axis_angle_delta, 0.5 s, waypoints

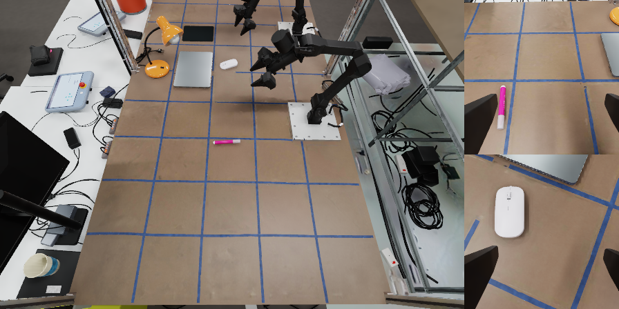R 403 -159 175, 44 19 -88, 37 -93 -1, 86. L 352 377 316, 78 2 -63, 1 -100 -2, 86. Camera 447 1143 1029, -1 -48 -88, -100 -1 2

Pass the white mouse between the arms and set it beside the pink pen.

right position: 2.3 9.1 -12.1; rotation: -0.48 0.82 0.30 11.2
left position: 0.0 0.0 0.0
